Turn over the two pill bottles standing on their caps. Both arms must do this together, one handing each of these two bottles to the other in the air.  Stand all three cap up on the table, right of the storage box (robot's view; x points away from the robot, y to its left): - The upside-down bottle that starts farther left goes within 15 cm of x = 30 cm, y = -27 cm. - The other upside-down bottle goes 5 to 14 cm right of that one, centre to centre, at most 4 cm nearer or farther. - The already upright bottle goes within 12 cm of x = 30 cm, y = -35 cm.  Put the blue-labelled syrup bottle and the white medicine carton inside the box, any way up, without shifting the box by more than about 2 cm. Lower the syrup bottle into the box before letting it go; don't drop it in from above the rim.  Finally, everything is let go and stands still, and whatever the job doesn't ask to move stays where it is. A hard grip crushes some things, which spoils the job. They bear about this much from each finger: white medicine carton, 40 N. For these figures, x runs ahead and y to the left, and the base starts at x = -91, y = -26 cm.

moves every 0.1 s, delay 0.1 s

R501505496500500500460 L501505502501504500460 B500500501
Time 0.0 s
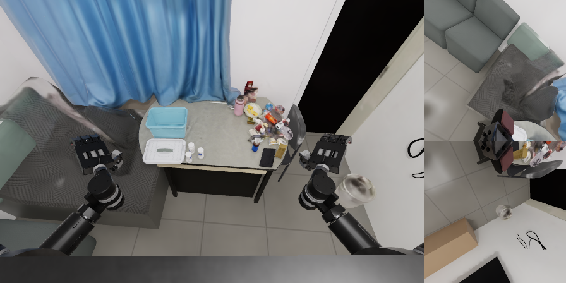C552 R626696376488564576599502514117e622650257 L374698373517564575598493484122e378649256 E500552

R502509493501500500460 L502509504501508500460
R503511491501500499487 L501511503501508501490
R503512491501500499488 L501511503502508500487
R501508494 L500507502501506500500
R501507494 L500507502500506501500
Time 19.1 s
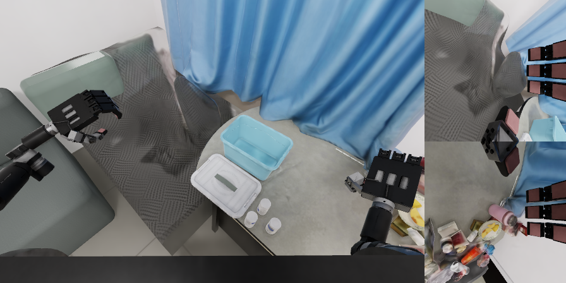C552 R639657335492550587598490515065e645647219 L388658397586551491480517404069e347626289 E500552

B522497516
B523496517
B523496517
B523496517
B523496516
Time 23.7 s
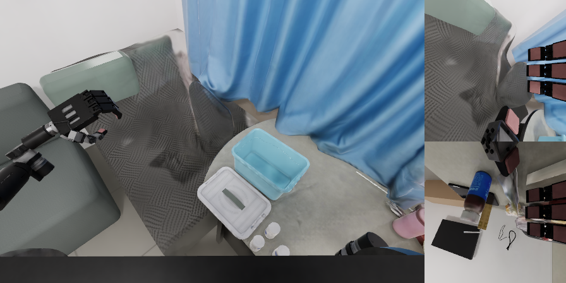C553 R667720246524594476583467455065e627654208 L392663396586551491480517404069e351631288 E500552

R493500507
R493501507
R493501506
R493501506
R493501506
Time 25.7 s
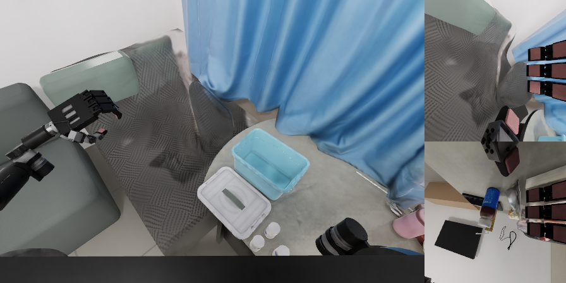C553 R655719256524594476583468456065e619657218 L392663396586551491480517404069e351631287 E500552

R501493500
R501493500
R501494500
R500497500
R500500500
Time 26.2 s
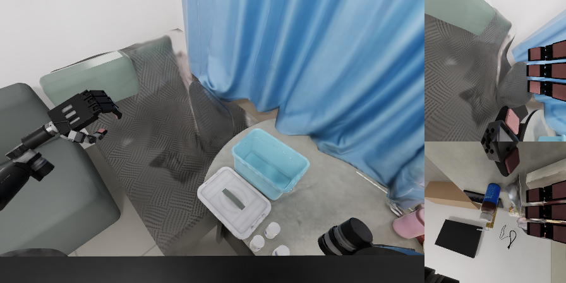C553 R655716256524594476583468455065e619657217 L392663396586551491480517404069e351631287 E500552

R500501499
R500502499
R500500500
R500500500
hold
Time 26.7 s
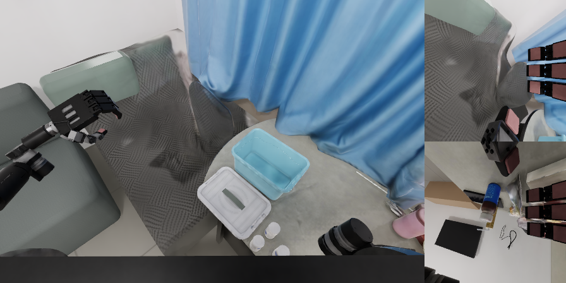C553 R655716256524594476583468455065e619656215 L392663396586551491480517404069e351631287 E500552

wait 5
R504495496500499500500e498498490
R513484488500496500500e493493472
R516481484501496500500e493491468
R508490489e496495483
R501498497
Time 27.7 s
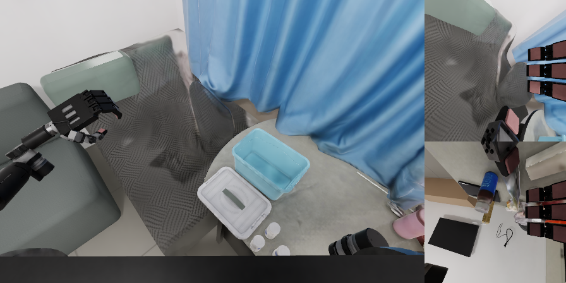C553 R660710251525594478585468459065e617654207 L392663396586551491480517404069e351631288 E500552

hold
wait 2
R500508501501501499500e495501502
R499524503504500497500e484501504
R496536504506499497500e477500503
R494530501504499498500e481500503
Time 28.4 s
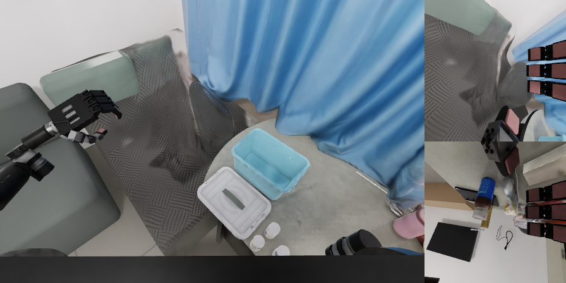C553 R660719253528595484584468457065e613654207 L392663396586551491480517404069e351631288 E500552

R496513499e492500502
R499503500
hold
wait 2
R497499502
R494497505
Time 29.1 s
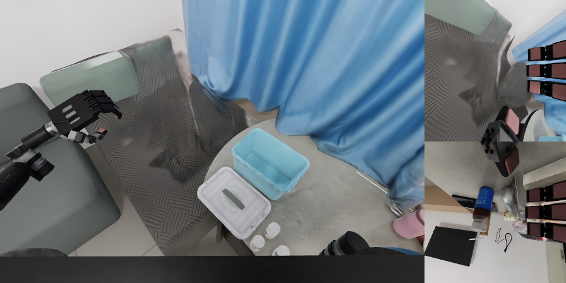C553 R659721253529594485584467457065e609654208 L392663396586551491480517404069e351631288 E500552

R493498506
R494500506
R494502506
R494502506
R493501506
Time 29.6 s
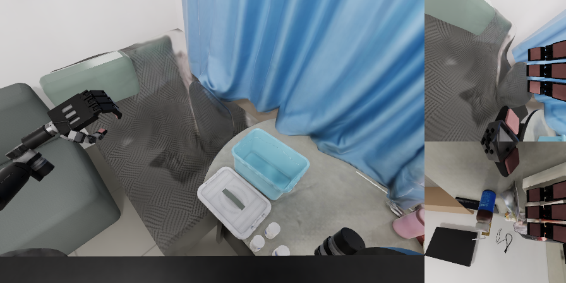C553 R655721256529594485584467457065e607655211 L392663396586551491480517404069e351631288 E500552

R493501506
R493501506
R493501506
R493501507
R493501507
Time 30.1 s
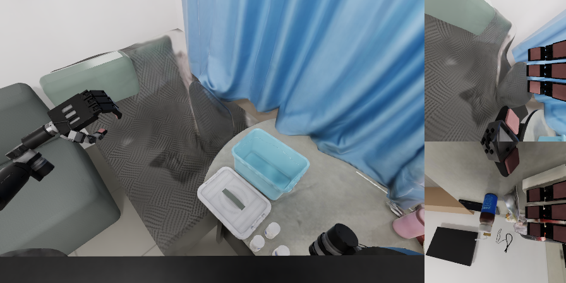C553 R652721259529594485584467457065e605655214 L392663396586551491480517404069e351631288 E500552

R493501506
R493501506
R493501506
R493501506
R493501507
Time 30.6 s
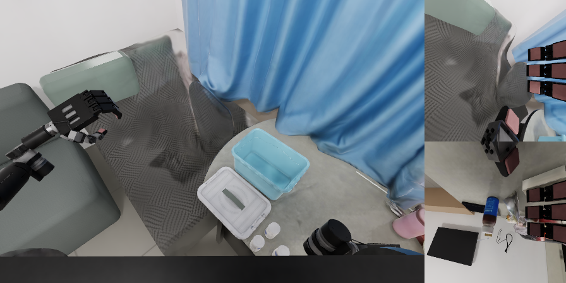C553 R648721262529594485584467457065e602656217 L392663396586551491480517404069e351631287 E500552

R494501506
R496501504
R496500504
R495499504
R497499503
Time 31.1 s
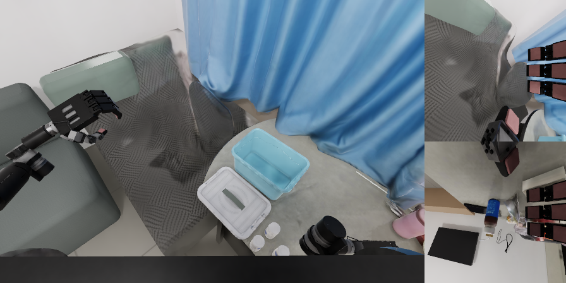C553 R646721264529595485584467457065e601656219 L392663396586551491480517404069e351631287 E500552

R499496501
R500493501
R500493500
R500494500
R500494500
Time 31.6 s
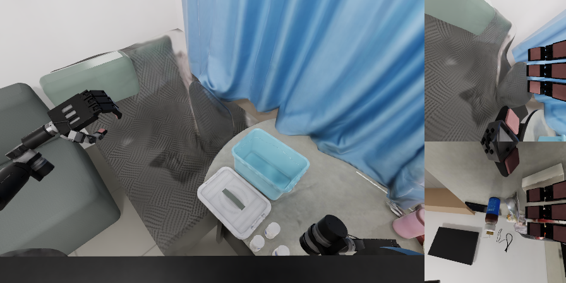C553 R645718264529595485584467457065e600656218 L392663396586551491480517404069e351631287 E500552

R500493500
R500496499
R501501499
R501502500
R500502500
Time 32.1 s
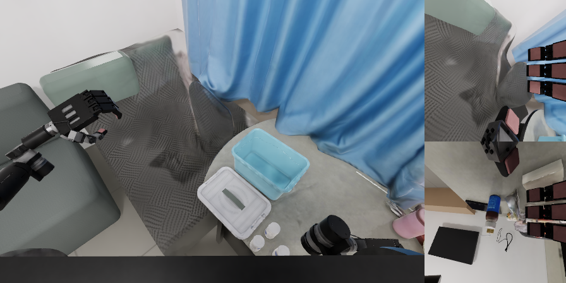C553 R646716264529595485584467457065e600656217 L392663396586551491480517404069e351631287 E500552

R500500500
R500500500
hold
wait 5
R501501500501500499500e502501499
R505501500505500498500e507501495
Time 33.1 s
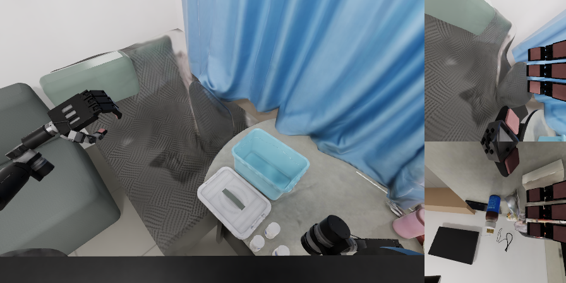C553 R646717264530595486584467457065e602656216 L392663396586551491480517404069e351631287 E500552

R511501500510500497500e514501490
R515501499514501495500e521501486
R518501498517500494500e527500483
R520500499519498494500e531498479
R521499498520498495500e534496478
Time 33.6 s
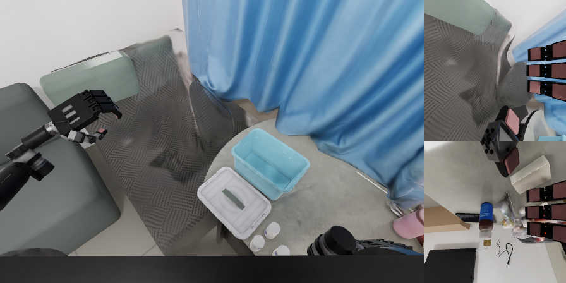C553 R654717264537592514582475448065e613655210 L392663396586551491480517404069e351631288 E500552

R520498498521497496500e536494477
R518496498520495496500e536491477
R515495496519495497500e535490478
R512495496517495499500e533488480
R510495495514495500500e529488483
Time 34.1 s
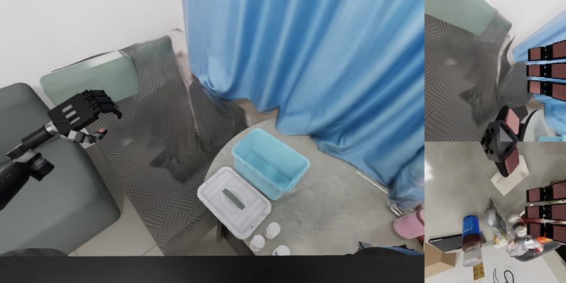C553 R662715264538578549585492447065e630651199 L392663396586551491480517404069e351631288 E500552

R508495495512495500500e525489485
R505496496509496500500e519491489
R503498497505498500500e511495494
R502500498e504498498
hold
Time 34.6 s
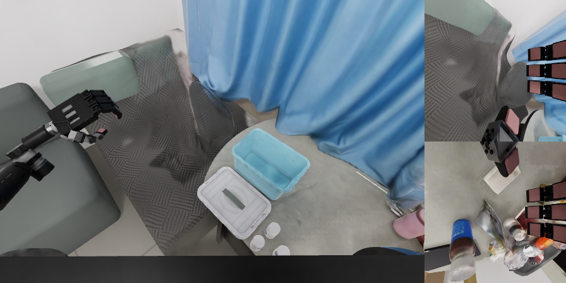C553 R664713262535571562587500451065e638647194 L392663396586551491480517404069e351631288 E500552

hold
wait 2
R499509501e498503503
R497529502e491508510
R495541502e486511515
R496533501e488509512
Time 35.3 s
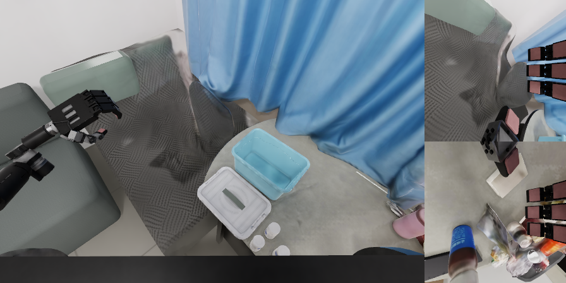C553 R663724262535570562587500451065e636649197 L392663396586551491480517404069e351631288 E500552

R498514500e496504505
R500503500
hold
hold
hold
R500500500500499500464
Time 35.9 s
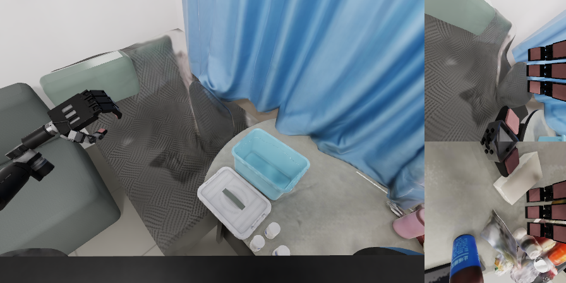C553 R663727263535571562587500451065e634651199 L392663396586551491480517404069e351631288 E500552

R500500500500499500464
hold
hold
hold
hold
